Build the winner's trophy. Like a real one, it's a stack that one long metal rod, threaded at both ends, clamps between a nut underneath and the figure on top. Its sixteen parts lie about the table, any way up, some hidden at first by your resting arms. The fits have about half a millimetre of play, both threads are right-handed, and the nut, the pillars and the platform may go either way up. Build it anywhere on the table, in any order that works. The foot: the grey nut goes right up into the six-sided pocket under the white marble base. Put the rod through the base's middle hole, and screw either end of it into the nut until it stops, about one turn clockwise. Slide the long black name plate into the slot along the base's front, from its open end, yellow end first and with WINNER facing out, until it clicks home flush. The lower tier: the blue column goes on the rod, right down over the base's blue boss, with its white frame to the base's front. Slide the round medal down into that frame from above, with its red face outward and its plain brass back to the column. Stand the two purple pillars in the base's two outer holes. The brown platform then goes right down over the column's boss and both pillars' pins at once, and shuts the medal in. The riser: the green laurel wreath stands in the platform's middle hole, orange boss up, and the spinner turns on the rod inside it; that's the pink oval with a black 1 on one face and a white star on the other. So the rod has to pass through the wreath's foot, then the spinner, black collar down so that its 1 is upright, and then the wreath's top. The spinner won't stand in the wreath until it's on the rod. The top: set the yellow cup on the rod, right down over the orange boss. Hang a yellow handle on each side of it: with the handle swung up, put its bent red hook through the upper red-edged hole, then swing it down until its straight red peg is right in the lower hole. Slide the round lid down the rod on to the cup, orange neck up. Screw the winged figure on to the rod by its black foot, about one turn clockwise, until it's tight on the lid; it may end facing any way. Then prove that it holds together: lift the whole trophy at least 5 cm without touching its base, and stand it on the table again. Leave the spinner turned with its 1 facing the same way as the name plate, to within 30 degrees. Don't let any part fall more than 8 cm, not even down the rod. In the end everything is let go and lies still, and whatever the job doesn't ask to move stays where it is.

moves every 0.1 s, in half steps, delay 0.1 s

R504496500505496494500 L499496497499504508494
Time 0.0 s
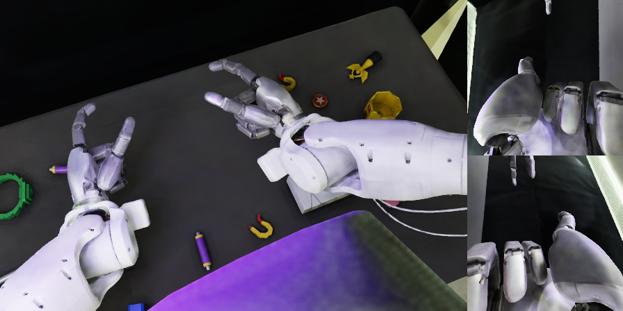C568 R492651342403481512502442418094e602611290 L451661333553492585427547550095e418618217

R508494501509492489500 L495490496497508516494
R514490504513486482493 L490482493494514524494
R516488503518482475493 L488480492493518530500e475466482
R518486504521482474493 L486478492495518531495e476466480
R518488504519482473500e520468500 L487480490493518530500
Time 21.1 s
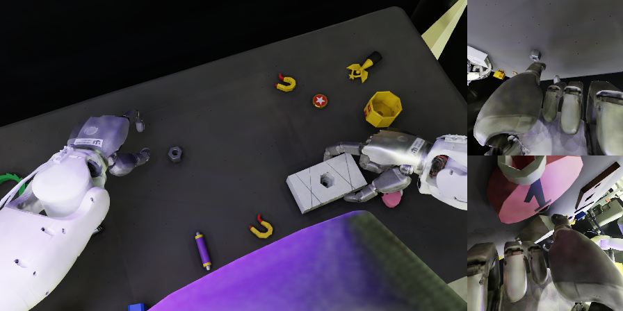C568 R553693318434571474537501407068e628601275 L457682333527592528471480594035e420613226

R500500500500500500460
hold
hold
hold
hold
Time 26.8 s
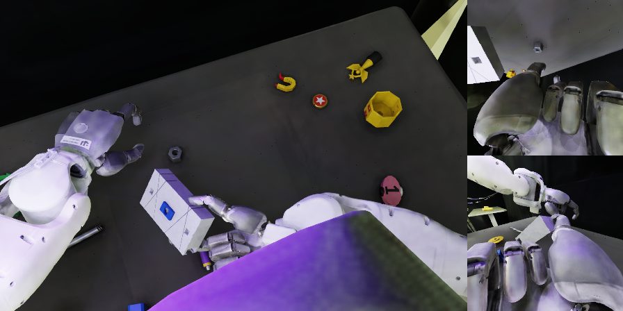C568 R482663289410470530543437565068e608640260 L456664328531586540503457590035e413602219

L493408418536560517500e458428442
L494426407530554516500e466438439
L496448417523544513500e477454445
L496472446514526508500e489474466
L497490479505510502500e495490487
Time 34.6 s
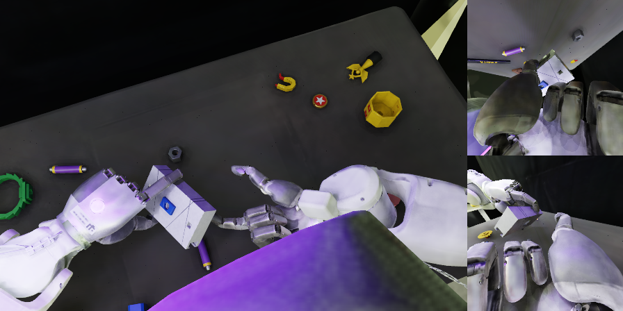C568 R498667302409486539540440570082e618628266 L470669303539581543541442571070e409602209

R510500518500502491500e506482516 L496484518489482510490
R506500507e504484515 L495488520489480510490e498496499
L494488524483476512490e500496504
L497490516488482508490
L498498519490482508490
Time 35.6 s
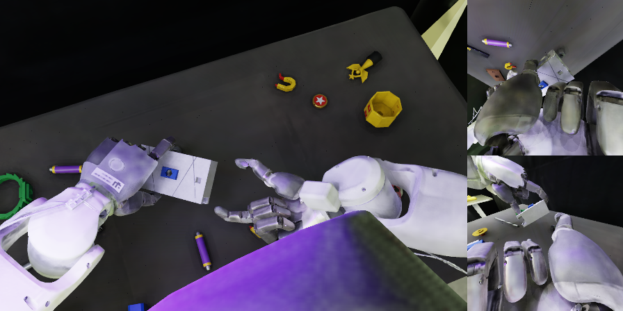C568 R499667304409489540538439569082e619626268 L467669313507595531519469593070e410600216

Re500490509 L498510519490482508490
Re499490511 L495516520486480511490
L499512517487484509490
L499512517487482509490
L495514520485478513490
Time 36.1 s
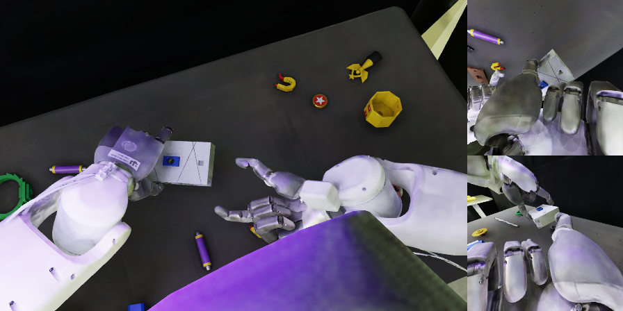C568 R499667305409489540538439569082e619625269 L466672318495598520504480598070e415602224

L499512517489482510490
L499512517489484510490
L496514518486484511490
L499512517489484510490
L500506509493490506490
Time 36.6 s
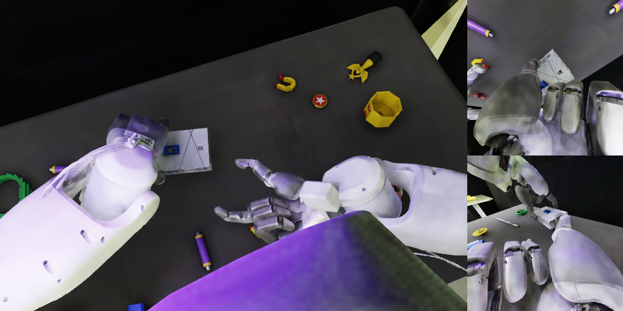C568 R499667304409489540538439569082e619625269 L465676323483598506489492599070e422604233

L499508506494492504490
L497512507493490506490e517522510
Re500492509 L500512509493492506490e519526511
Re499490511 L499512506496492505490
L499510506496492505490
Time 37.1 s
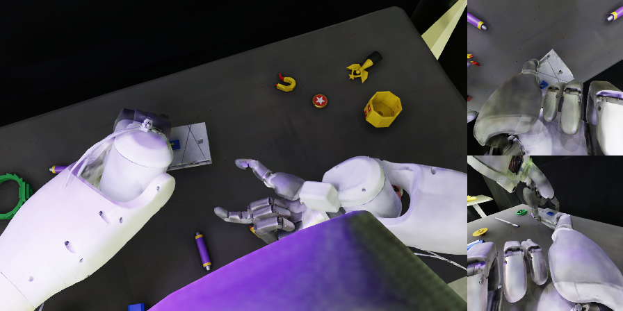C568 R499667305409489540538439569082e619624270 L464679326478598500481496598070e426608237

L499510506494494504490
L499506506496494505490
L499504502497496503490
L500506500
L500506500499500502490e508520497
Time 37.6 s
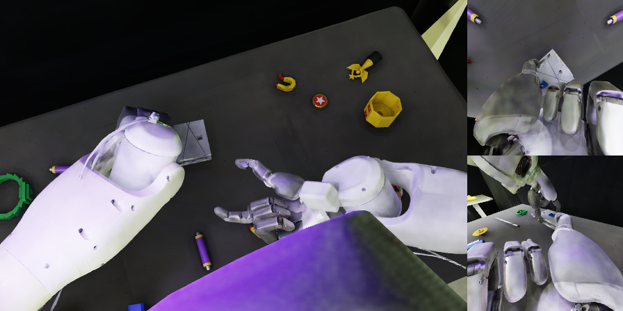C568 R499667304409489540538439570082e619624270 L464680327477597496477498597070e429609239

L500508500498498504490e509522495
L500508500
L499506502
L500506500497498501490
L500506500
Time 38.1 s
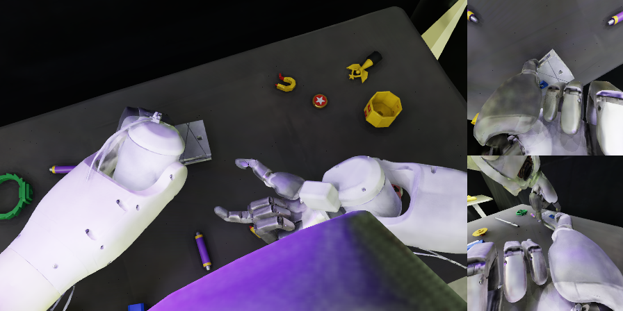C568 R499667304409489540538439569082e619624270 L464682327476597495475499597070e431613238

L500506500e508518497
L500506500e507522494
L500508500497498501490
Re500492509 L499506502
Re500490509 L500506500
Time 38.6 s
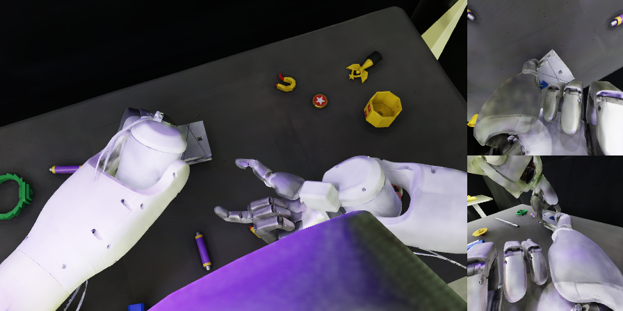C568 R499667304409489540538439570082e619623270 L464684328475597494474500597070e432615238

hold
hold
hold
hold
hold
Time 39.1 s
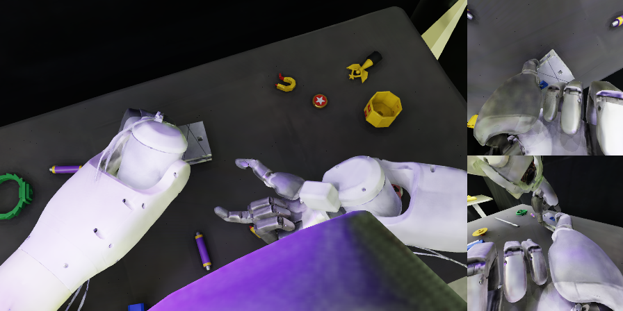C568 R499667304409489540538439570082e619622271 L464685328475597493474500597070e433615238

hold
hold
L500502500
L500506500502498496490
L501508503502498495490
L500508500502498495490
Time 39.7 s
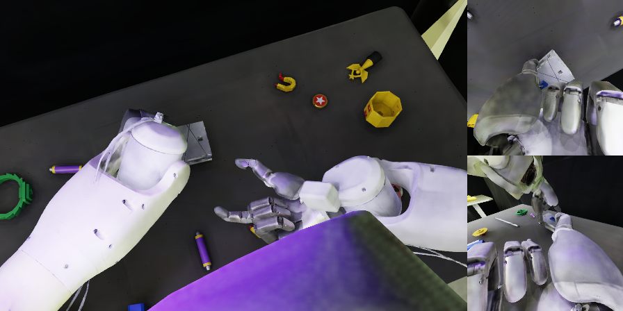C568 R499667304409489540538439569082e619622271 L464686328478597494473499596070e433616238

L500506500e502518490
L498508499e506520492
L501508498
L500506500
L500506500
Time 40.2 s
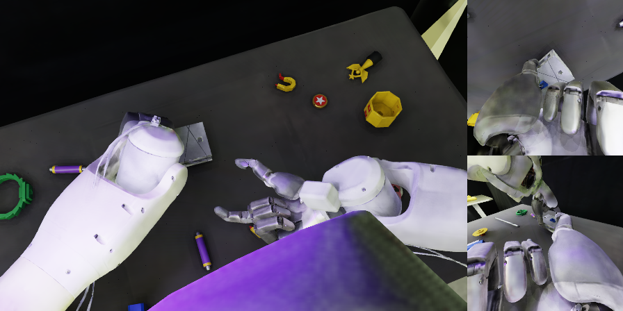C568 R499667304409489540538439569082e619622271 L464687328478598495473499596070e434619236

L500506500
L500504500e506518492
L500504500e509522491
L501508498
L501508498
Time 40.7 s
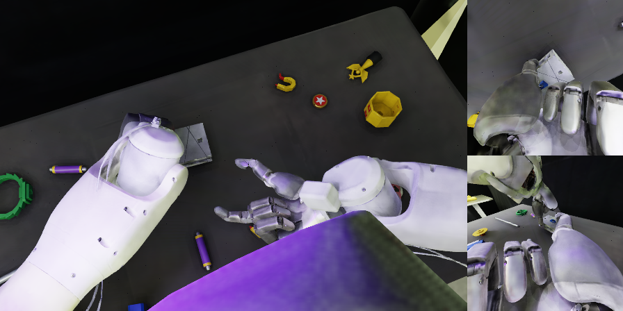C568 R499667304409489540538439569082e619622271 L464688328478598495473499596070e435621236

L500508500
L500508500
L500508500
L500508500e508518493
L500508500e510520492
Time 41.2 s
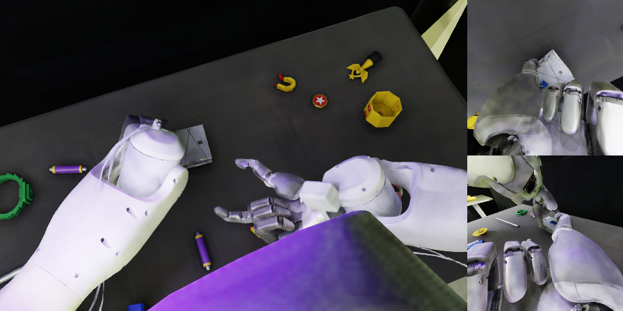C568 R499667304409489540538439569082e619622271 L464690328478597495473499596070e435623235

L502510496
L501508498
L500506500
L500504500
L500504500
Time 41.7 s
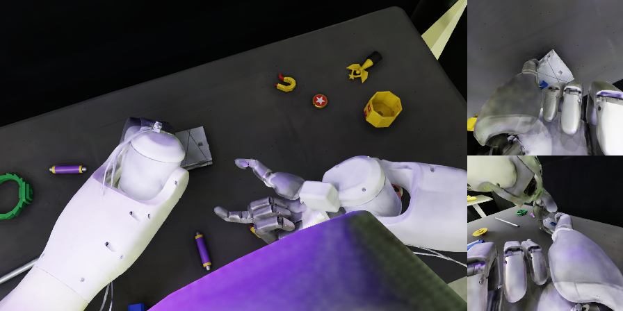C568 R499667304409489540538439569082e619622271 L464691328478598495473499596070e437625234

L500506500e510516493
L500506500e510518492
L501506498
hold
hold
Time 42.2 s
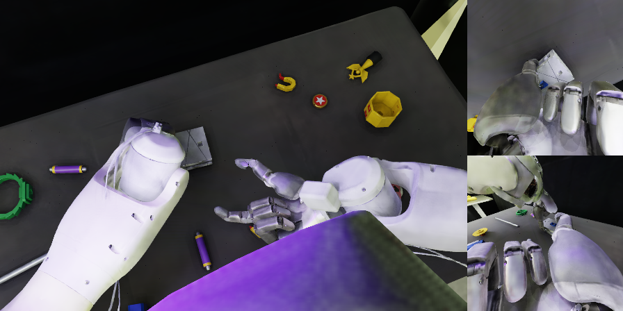C568 R499667304409489540538439569082e619622271 L464692328479598495473499596070e438627233

hold
hold
L501502498500500500515
L501502498500500500515
L500500500498500499514
hold
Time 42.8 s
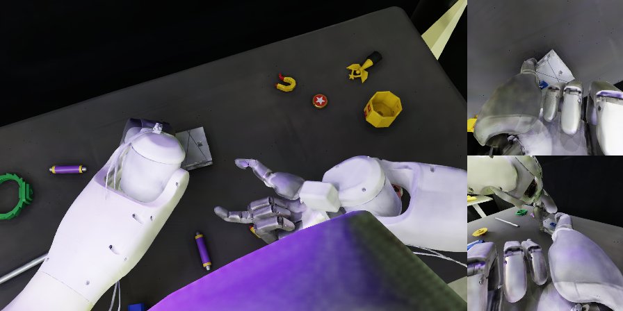C568 R499667304409489540538439569082e619622271 L464693328479598495473499596079e437627233

hold
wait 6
L501472498
L502442495
L482424481502500501460
L465420466502500501460
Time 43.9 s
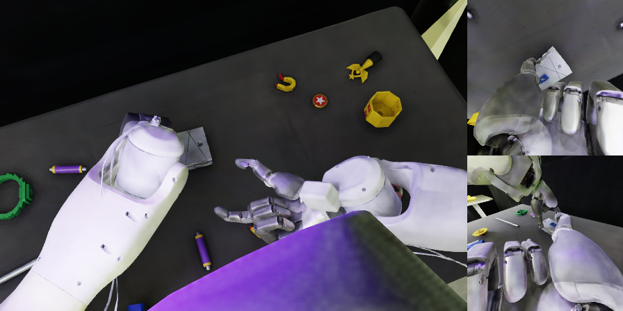C568 R499667304409489540538439569082e619622271 L463680325479598495473500596048e433625231

L453430463500500500467
L453442463500500500488
L472470479499498502495
L492492494
hold
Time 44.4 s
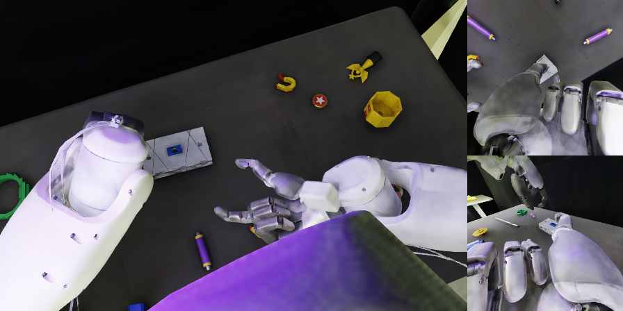C568 R499667304409489540538439569082e619622271 L456670319479598494473500596024e425622224

hold
hold
L492510494500500496500e493500490
L475530478500496487500e480504467
L452554456500488476500e466504439
L431568435500484467500e457500412
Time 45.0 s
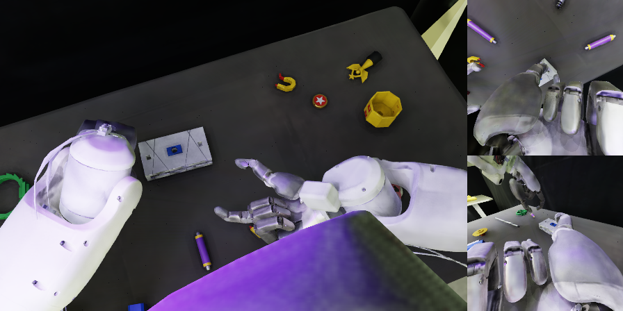C568 R499667304409489540538439569082e619622271 L449678313493600494468504595024e420621214

L412568418503482464500e452490393
L399558408507480466500e453476382
L391540402511480472500e459460382
L390518404514482478500e465446389
L398500410516484485500e473438404
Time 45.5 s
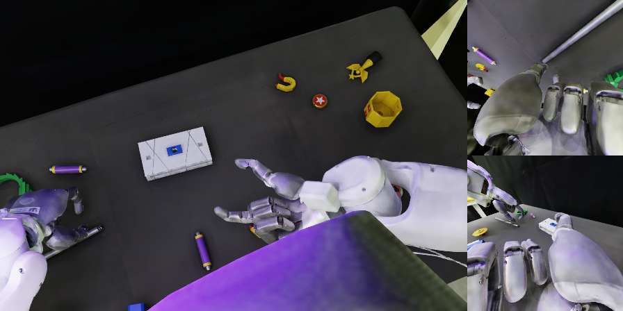C568 R499667304409489540538439569082e619622271 L425689291519598503455506589024e411615191

L412488423514490493500e482440424
L433484443512494497500e489450447
L460488467507496499500e494468471
L486496487e498486490
hold
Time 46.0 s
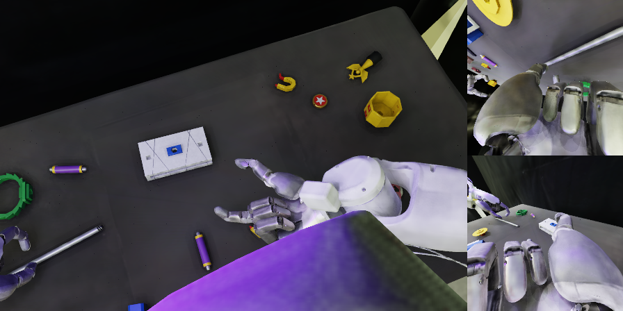C568 R499667304409489540538439569082e619622271 L411686279523597513450500587024e408605177

hold
hold
hold
L502506501
L502512501
L502514501
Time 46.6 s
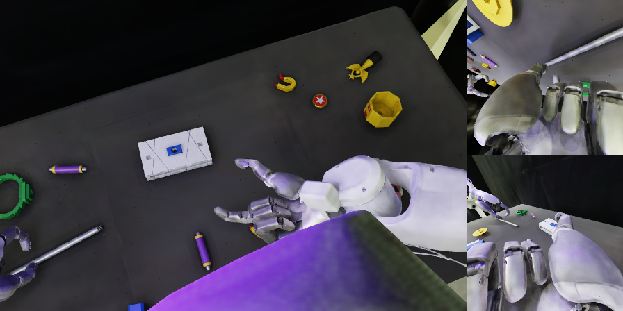C568 R499667304409489540538439569082e619622271 L411687279523597513450500587024e408605177

L504514502
L504512502
L502512501
L502510501
L502506501
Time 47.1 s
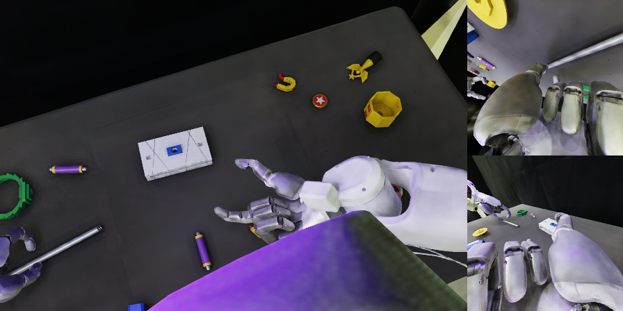C568 R499667304409489540538439569082e619622271 L412690280523596513450500587024e408607178

L500506500
L500508500
L502508501
L502508501
L502508501
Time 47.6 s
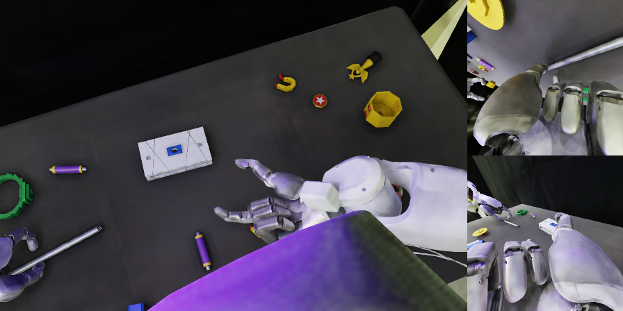C568 R499667304409489540538439569082e619622271 L412691280523597513450500587024e409608179

L502508501
L502508501
L503506499
L503506499
L502508501
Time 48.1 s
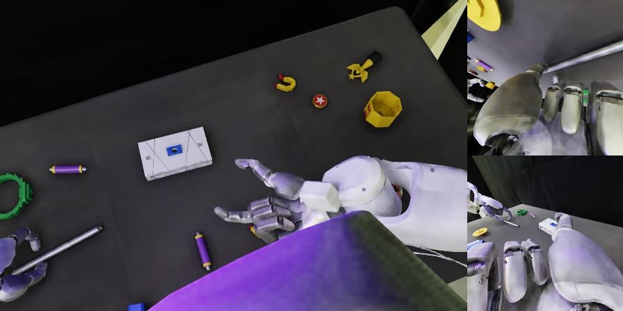C568 R499667304409489540538439569082e619622271 L413693280523596513450500587024e409609180

L502508501
L500506500500502500490
L500502500500502500490
hold
hold
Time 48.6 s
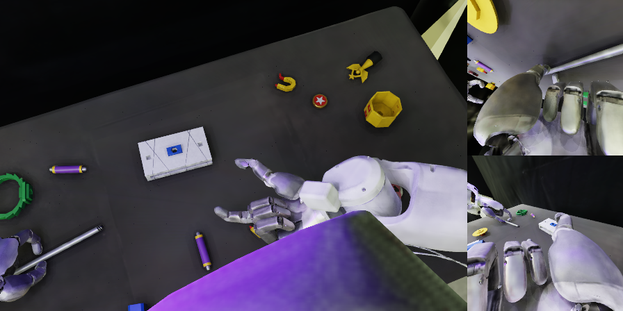C568 R499667304409489540538439569082e619622271 L413694280523597513451500587015e409610180

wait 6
L500502500
hold
L500502500
hold
L500502500
L500502500
L500504500
hold
hold
L501502498
L500504500
hold
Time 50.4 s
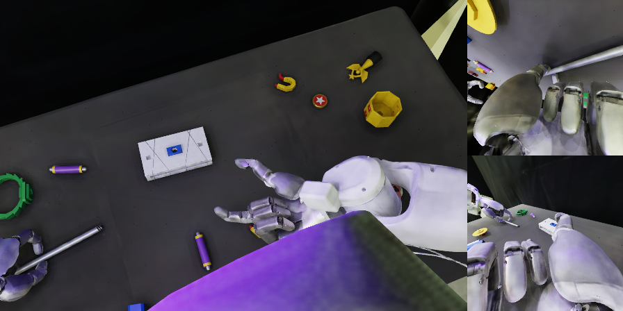C568 R499667304409489540538439569082e619622271 L413695280523596513451500587015e409610180

L500500500
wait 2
L500500500
L500498500500500500485
L500500500500500500485
L500500500500500500495
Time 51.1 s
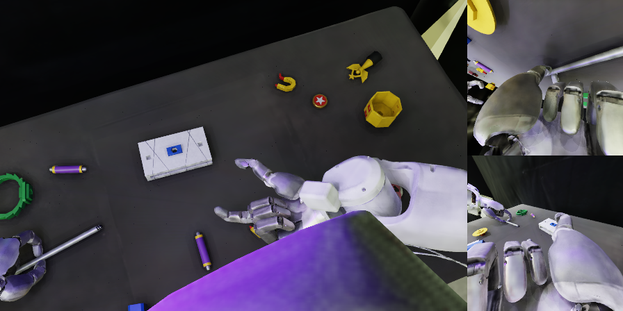C568 R499667304409489540538439569082e619622272 L413695280523596513451500587008e409610180

L500500500500500500495
L500498500500500500495
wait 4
R496500498503498499500e498500504
R489502495511492496500e492496512
R480504491522484490500e485492524
R475506488535476485500e478484534
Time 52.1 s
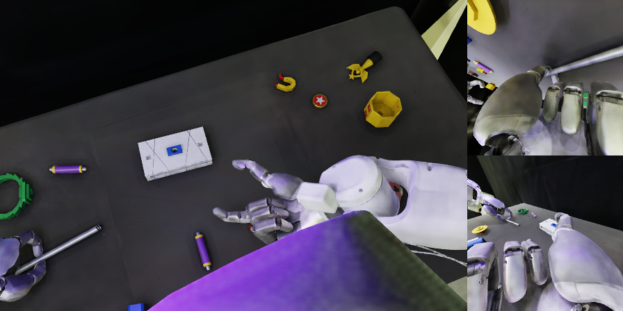C568 R496667303405490531529429564082e616620276 L413695280523597513451500587008e409610180

R474510490544470480500e472476542
R477514496552466478500e470468548
R484514506558466474500e467460549
R491514520563466472500e468452547
R502514534566466471500e469446545
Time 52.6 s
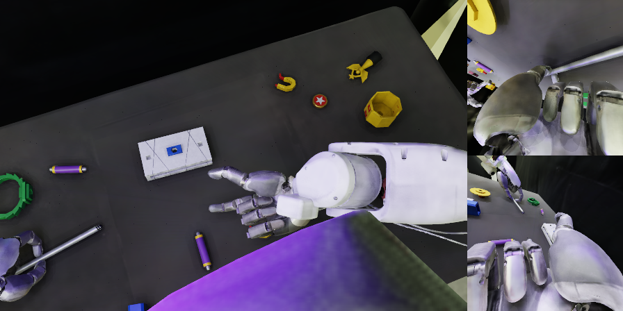C568 R492671304400503501497404528082e610612286 L413695280523597513451500587008e409610180

R511512544566468471500e471442540
R516506556562472471500e474442532
R519500559555476475500e479444526
R519494555547480479500e485450519
R517492545536486483500e490462513
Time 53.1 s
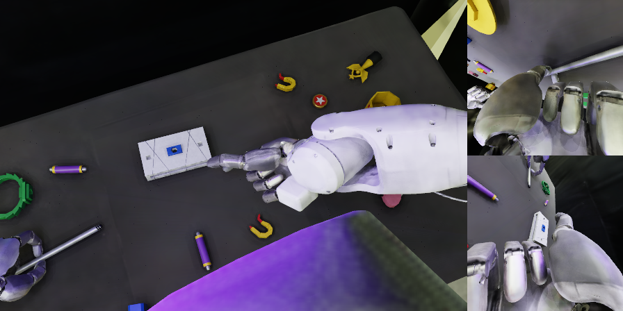C568 R497672317406532485473408471082e604599294 L413695280523597513451500587008e409610180

R512496527520492489500e495478506
R504498511506498496500e497492503
hold
hold
hold
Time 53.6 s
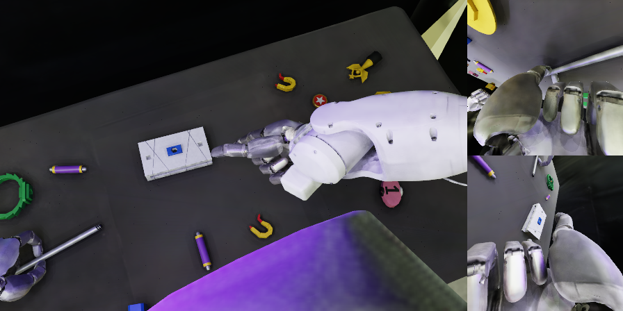C568 R498672321408537486470412462082e601594296 L413695280523597513451500587008e409610180

hold
R500510504507496499500e494500504
R498532519526490492500e474498510
R495550535549478485500e450494519
R491558544568464480500e427490524
R487550549580448479500e415484523
R480534544584434479500e408480518
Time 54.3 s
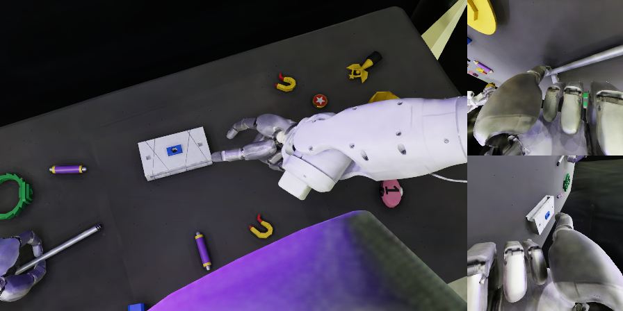C568 R497684330419557486477447419082e588592299 L413695280523597513451500587008e409610180

R476520533582428480500e411478512
R477508521570428481500e421480506
R482502511553440485500e438482500
R489500506532462493500e461490500
R496500500511484496500e485496500
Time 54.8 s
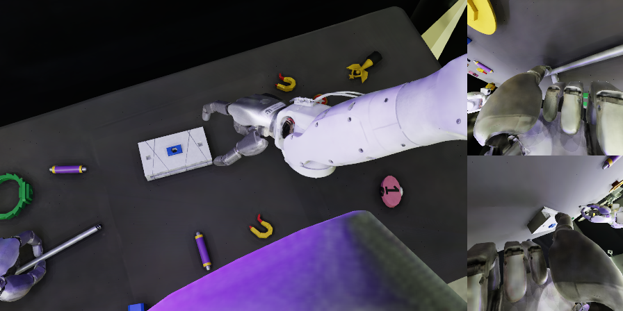C568 R492687336438576483526500404082e571588301 L413695280523597513451500587008e409610180

hold
hold
hold
hold
L506478505502504505495
L515454511501508512495
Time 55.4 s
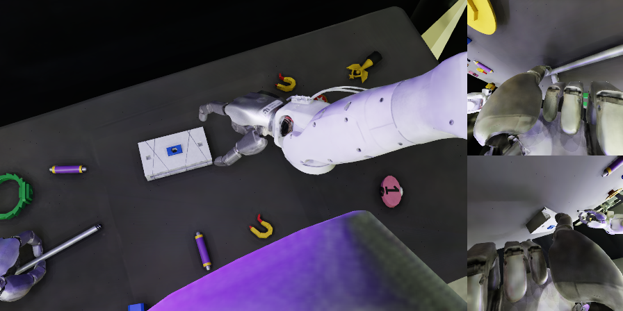C568 R492687336438577483527500404082e570588301 L414693281522597513452499588008e409610180

L524446524503512523495
L535448534504518530495
L542454534506520531495
L542458534506520531495
L541460536503520532495
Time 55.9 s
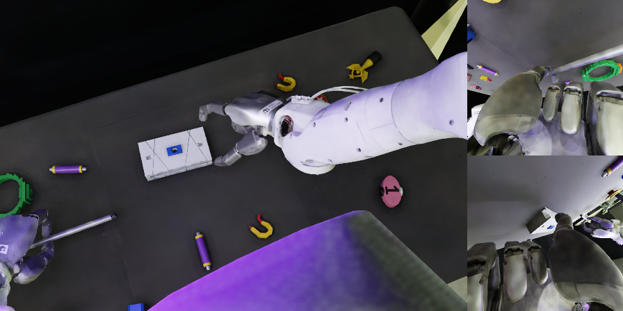C568 R492687336438577483527500404082e570588301 L424679289495599515471484594008e408609183

L543460537506520531495
L543460537506520531495
L541462536503518532495
L543460537506520531495
L545460536506520531495
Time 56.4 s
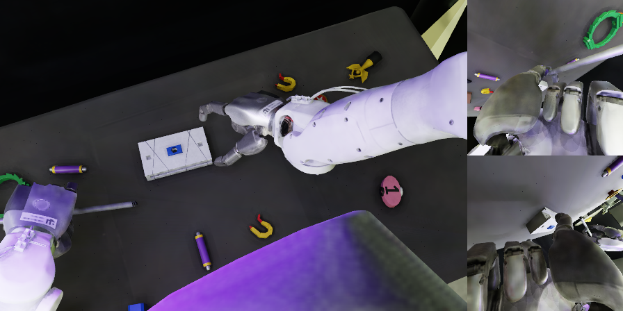C568 R492687336439577483527500404082e570588301 L434670298472594521492476597008e409611191

L543460535506520531495
L543460537506520531495e498484556
L543460537503520532495e499476561
L540456538505520533495
L543460535506520531495
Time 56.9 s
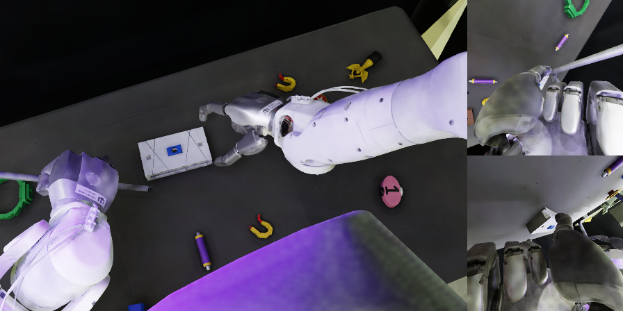C568 R492687336439577483527500404082e570588301 L445660307450581532518474595008e410608205

L541456536505520533495
L542456539505520533495
L542456539507520532495
L543458537506520531495
L541458536505520533495
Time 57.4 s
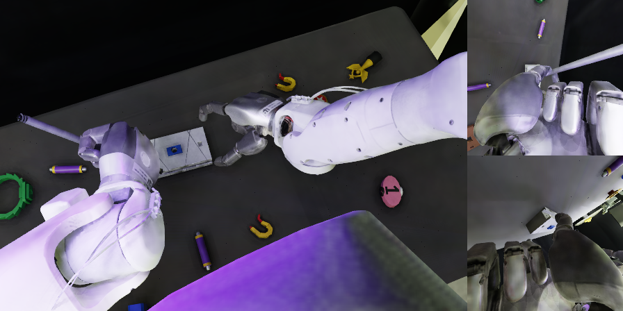C568 R492687336439577483527500404082e570588301 L456650316436562545542479588008e413594223

L543460537505520533495
L543460537505520533495
L535476529504516526495
L525490522504512520495
L522498519503512517495e534460535
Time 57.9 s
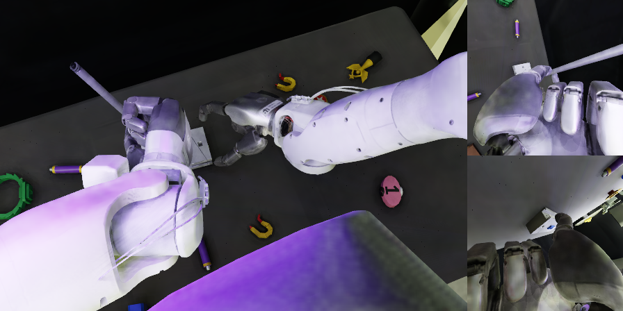C568 R492687336439577483527500404082e570588301 L465643324430543557559489580008e421581237

L522498519501510516495e535460534
L518504515502508514495
L513516510502506510495
L511520509501506507495
L510518507501506507495e533478524
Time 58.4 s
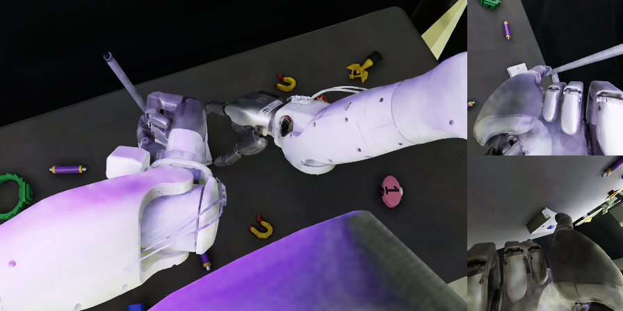C568 R492687336439577483527500404082e570588301 L469645327430534563566495575008e428576244

L510516507501504507495e539470526
L508508510503504508495
L508510506502504505495
L506510505500502504495
L506510505500502504495e528484515
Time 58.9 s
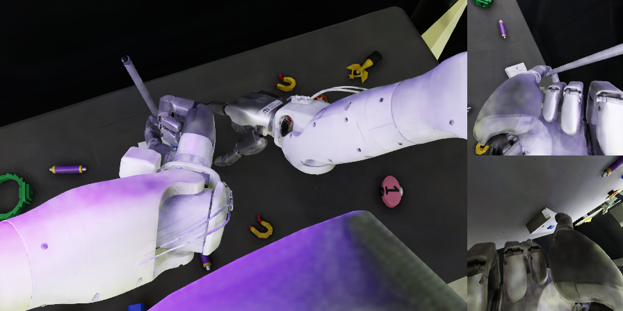C568 R492687336439577483527500404082e570588301 L471649329431530565568497573008e434573248

L506510505500504504495e530480516
L506504505
L501506503
L501508503
L504508502501500503495
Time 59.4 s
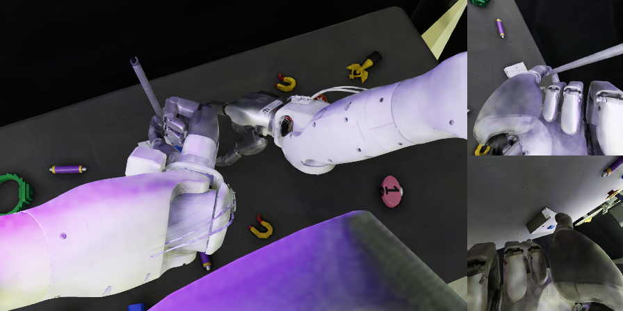C568 R492687336439577483527500404082e570588301 L472651330431529566569499572008e438572250

L504508502e514496508
L502506501e513494506
L501504503499502502495
L501506503
L502506501
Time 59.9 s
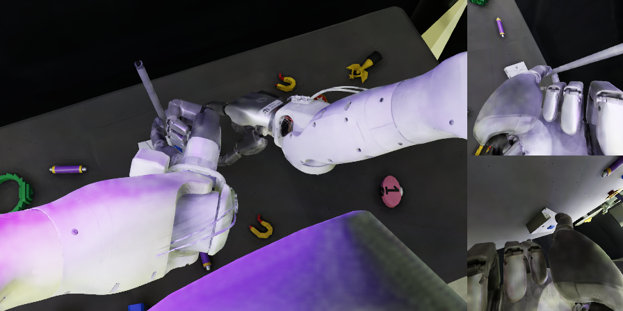C568 R492687336439577483527500404082e570588301 L472653330431528567569500572008e440572251

L502508501502502501495
L501508503
L504508502
L504506502499502502495
hold
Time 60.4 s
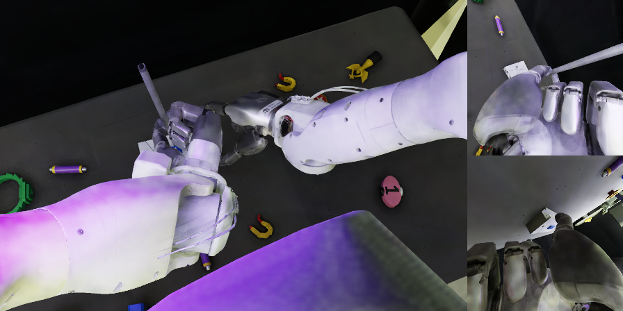C568 R492687336439577483527500404082e570588301 L473655330431527568570500571008e441573252

hold
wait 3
R494504499
R489508499
R490510498
R492510499
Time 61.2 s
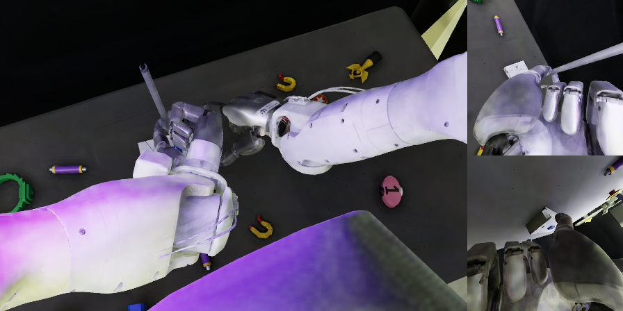C568 R491688336438577483527501404082e568589301 L473655330432527568571501571008e441573252

R493510497
R493508497
R494508499
R496506500
R495504498
